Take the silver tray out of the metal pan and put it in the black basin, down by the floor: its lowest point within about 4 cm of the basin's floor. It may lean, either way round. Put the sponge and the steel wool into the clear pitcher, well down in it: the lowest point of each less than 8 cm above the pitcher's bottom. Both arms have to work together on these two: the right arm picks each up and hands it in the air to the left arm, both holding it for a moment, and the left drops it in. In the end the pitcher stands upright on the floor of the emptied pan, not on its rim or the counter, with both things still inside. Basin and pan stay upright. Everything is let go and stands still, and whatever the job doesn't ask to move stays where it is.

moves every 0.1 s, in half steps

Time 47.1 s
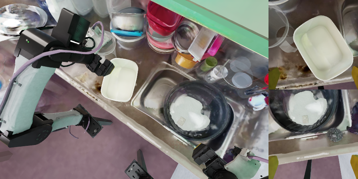C574 R565620220530591529573498432095 L463617314532588535574499433094

R503512509497500503500 L487502509499492499495
R504526516496498504500 L475504517497486497495
R511556533490498510492 L446510539493468495485
R515584549484498515492 L426516552490456493488
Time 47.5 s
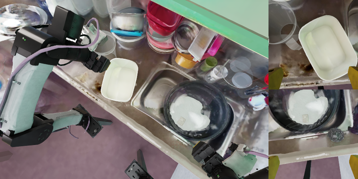C574 R565624223527592527575498433089 L457617318529588537581498441082

R523610566479498519486 L404522570488442490478
R528622572477498519490 L392526578485434487484
R531628575477498519490 L388526585485430484475
R533628576478500518495 L388524588484428482483
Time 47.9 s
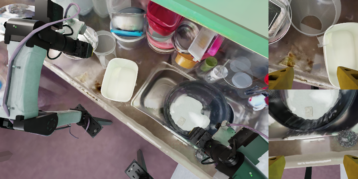C574 R568642233515597517577499437076 L440622329519590538595493470056

R530628573480500516500 L389516589488428481476
R527630570480500516500 L388508591492426483484
R524632565481500515500 L386510586492424483488
R527630562484500512500 L385512588491424484495
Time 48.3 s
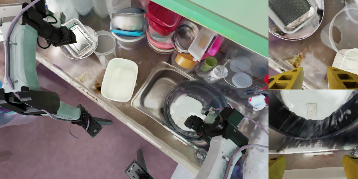C574 R572665244504600504579500439074 L421627343510592537598485510030

R530628559488500508500 L385528585489426485500
R530628556493500504500 L385544579488428487500
R526630549494500503500 L397572565488438490500
R525630542 L403586563490446493500
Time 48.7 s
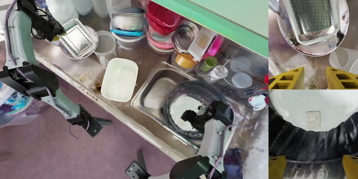C574 R576690253498600498580500440074 L401636359504594533586480547028

R524614535499500499493 L420604555493462495500
R523600531500502497493 L430614551499474499500
R517572525 L446612542500484500500
R513554520 L455602537501490501500
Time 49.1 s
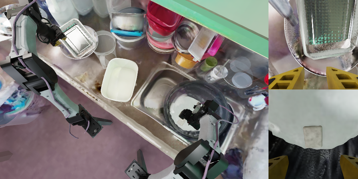C574 R579706256498600497580500439067 L392654365502596529579480558028

R508528514 L465574535504494504500
R503512509 L471554527506496503500
R498506504 L480530516
R496504501 L484516509
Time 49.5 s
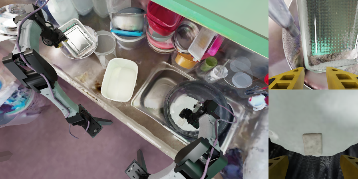C574 R581708258500600499580500439067 L390662369501595532578479559028

R496504498 L489510502
R493504498 L492512500
R494506497 L493512495
R492506494 L493512495
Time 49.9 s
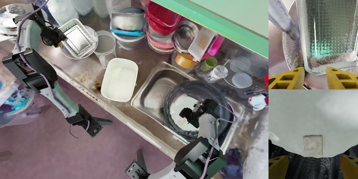C574 R581708259500600499579499439067 L389662369501594533578479559028

R492506491 L495512494
R495502491 L496510496
R496500496 L499506496
hold
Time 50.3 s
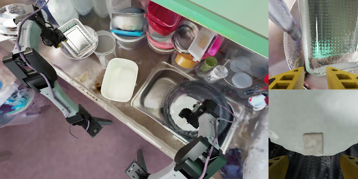C574 R580709258499600497579499439067 L388663369501595532578479559028

hold
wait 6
R499516499 L503512500497498503500
R497530497500498500500 L503526503496498504500
R496562496 L505560506493496507500
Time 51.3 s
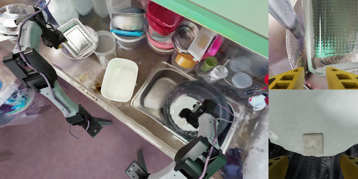C574 R580710258499600497579499439067 L388665368499596530577482561028

R492588494500494500500 L508586514491494511500
R492592494 L509598519492494512500
R496578498503494497500 L509596524498496513500
R504552507504494496500 L502570526504496510500
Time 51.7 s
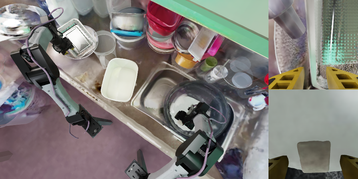C574 R577723255497600495579499439067 L390682367495598521577490563028

R508536512506494495500 L495550527508496509500
R508528509506494495500 L493530528510498507500
R505524506504494496500 L497536514504498504500
R503518503503494497500 L500532508
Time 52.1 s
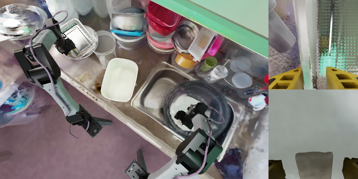C574 R578726256498600496580499440067 L390686370493596526577489563028

R500516500 L499532501
R500516500 L499528499
R500516500 L499526496
R500516500501496499460 L499524493
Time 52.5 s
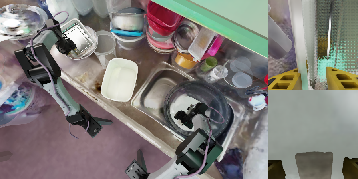C574 R578726256498600496580499440058 L390687371492596527577488563028

R500516500501494499460 L499522493
R501518499501496499460 L500522492
R497516497500496500470 L499522490
R497516497500498500471 L499520490
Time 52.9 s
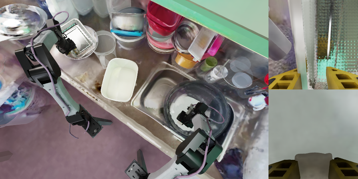C574 R578726256499600497580499441031 L390687372492596527577488563028

R499516496500498500471 L500520489
R499516496 L499520487494500500472
R497516497 L496518484494500500472
R497516497 L502516487496502496485
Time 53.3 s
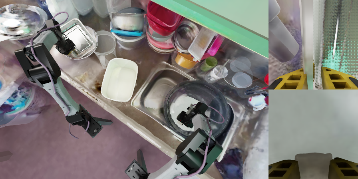C574 R578726256499600497581499441031 L389687371490596527576490564015

R499516496 L499516484496502498485
R499502496 L501516486496502498486
R497486497 L501516486
R500448497 L501508486499504493490
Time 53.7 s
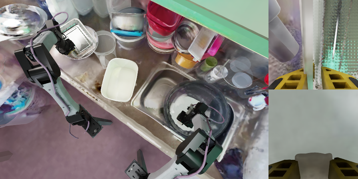C574 R578726256499600497581499441031 L389687371491596528576489564015

R501412499 L501500486505506487490
R503364497 L502486487514510476490
R507322499504500496490 L502472490519514471490
R508302488512500492490 L503458492525516466488
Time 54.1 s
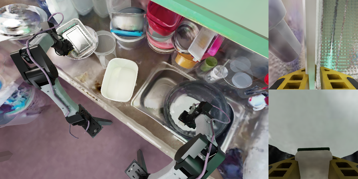C574 R578712256499600497581499441030 L389686371503593535575474560010

R507300472516502488490 L505444493528518466489
R496316443520502484490 L505426493534518463491
R489338415522506482490 L504406496537518463492
R486358396526506481490 L504374496537516469494
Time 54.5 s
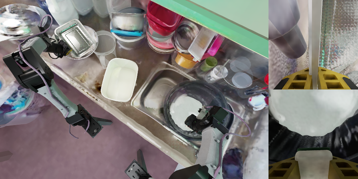C574 R578688250507600506580498441030 L389684370523586545572454553004

R487364398531506477490 L506346503535514476500
R491364402535504473490 L507308510530510486500
R492364409541502470490 L506268519531510493500
R493364413542502469490 L509236530538512497500
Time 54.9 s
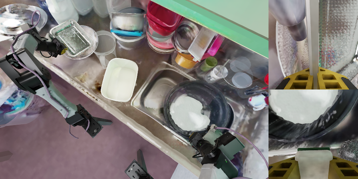C574 R575669231519597518576497436030 L387675366532585543566448554002

R491368413542500469490 L519226529541512497498
R485372416541498470490 L528248515537514496499
R478378417538496473490 L532276503533512494499
R473396430532494479490 L534322496529512493498
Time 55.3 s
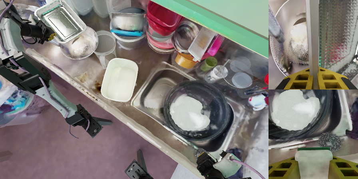C574 R576649214537587534572496430030 L385647371530582549568446549002

R471410442529492481490 L533362497524512491499
R474428466525488485490 L530404500520512489499
R479434481522488485490 L525422504522512491499
R484444501517488487490 L524426505524512494499
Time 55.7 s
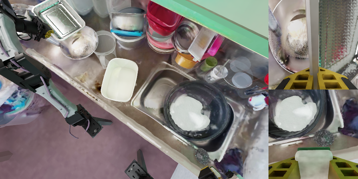C574 R573642204542581541571500429030 L386641369532582547566445551002

R488452508513490488490 L522418509530512497499
R491456511510492488490 L522412515534512498499
R495458510509494489490 L519410518535512500499
R497458508508496488490 L519414518534510498499
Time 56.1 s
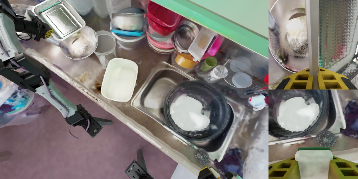C574 R572641204541580544572501431030 L387639369534581548567443548002

R498458507508496488490 L517426512528508498499
R497466506506496489490 L515442508523506498499
R498480504505498493490 L511456503516504499499
R499494501 L506474503508502500499
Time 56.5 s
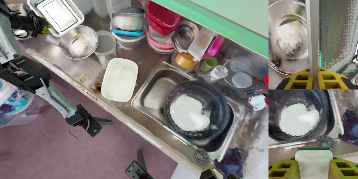C574 R572636205544576547574499432030 L389632370536576554568439541002

L501492501
L499506501
L499510499
L499510499
L499510499
L499510499
L499510499
L499510499
L499510499
L499510499
L513510491
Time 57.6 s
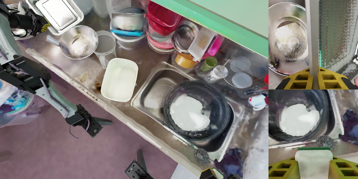C574 R572636205544576547574499432031 L389630371536574556568438539002

L525510480
L558502457
L580480442503498506499
L612466429505500509499
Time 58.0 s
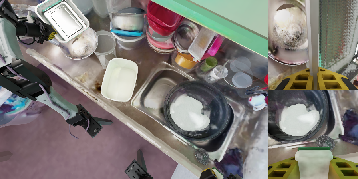C574 R572636205544576547574499432031 L398634361538577551566439543002

L625460425508502512499
L623472424505500509499
L618486424501496507499
L613494425498494507499
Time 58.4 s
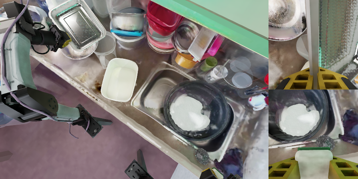C574 R572636205544576547574499432031 L419630348538577550570440539002

L612498424497492506499
L612496424498490507499
L610496425498488507499
L609496426498486507499
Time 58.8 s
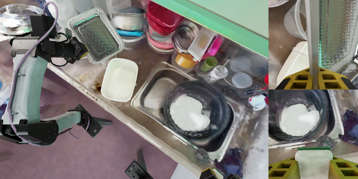C574 R572636205544576547574499432031 L444629330539580546574443536002

L605498430497484506499
L603504435495482507499
L603510437495480507499
L604518442497480508499
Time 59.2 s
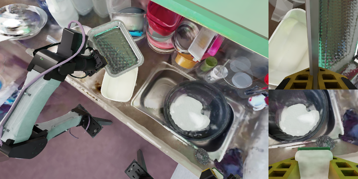C574 R572636205544576547574499432031 L464629315540582540577446534002

L604522444498482507499
L604524453501482507499
L612530462503484506499
L619538466503488506499
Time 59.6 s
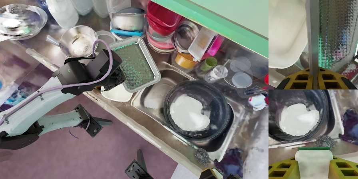C574 R572636205544576547574499432031 L486635298540586531582451531002

L626536468504492504499
L631532468506494500499
L638524470507498496499
L644522467509502495499
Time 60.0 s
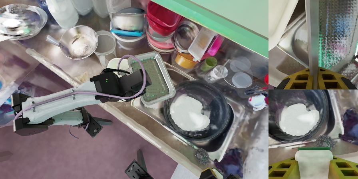C574 R572636205544576547574499432031 L506643286538590523586457528002

L646524466509504495499
L647528462509506495499
L647534459506506495499
L646540455504506496499
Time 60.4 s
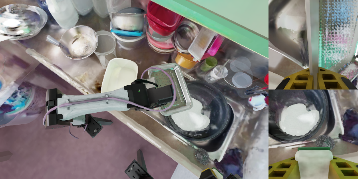C574 R572636205544576547574499432031 L528650276540590516588457520002

L646546452503506497499
L641558449501506499499
L637568444500504500499
L627580445497500503499
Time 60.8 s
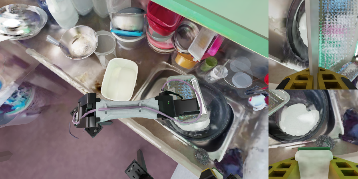C574 R572636205544576547574499432031 L550659266541591510589458515002

L619586446496498504499
L597586454497494506499
L575584460498492510499
L548568475501490510499
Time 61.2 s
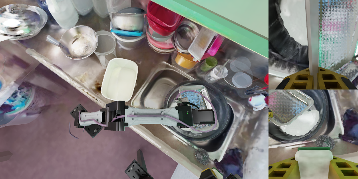C574 R572636205544576547574499432031 L568671256542591504589458516002

L532554484502490511499
L509536497504490510498
L500524506508492509499
L490522510508492509499
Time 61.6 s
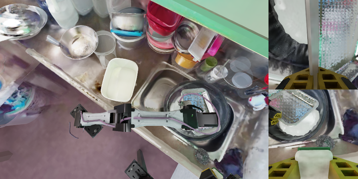C574 R572636205544576547574499432031 L571674254540592502590460518002

L493520510510494507499
L495520510510494505499
L495520510510494505499
L498518510510494505499
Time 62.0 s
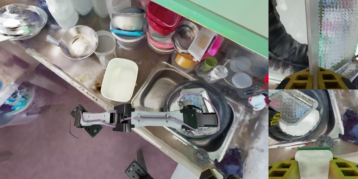C574 R572636205544576547574499432031 L571674254539592503590461519002

L497518508510496505499
L497516508507496505499
L497506508
L500498506
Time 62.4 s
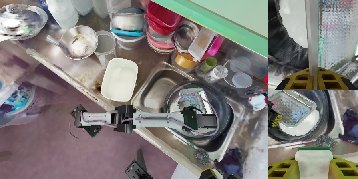C574 R572636205544576547574499432031 L570677255537593507591463519002

L501494504
L501496501
hold
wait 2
L501516499498502504498
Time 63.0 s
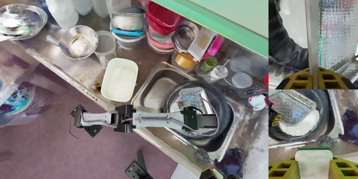C574 R572636205544576547574499432031 L570677255537593508591462519002

L502532496498502507499
L502576490495502515499
L496614484496504525499
L492638483495504527499
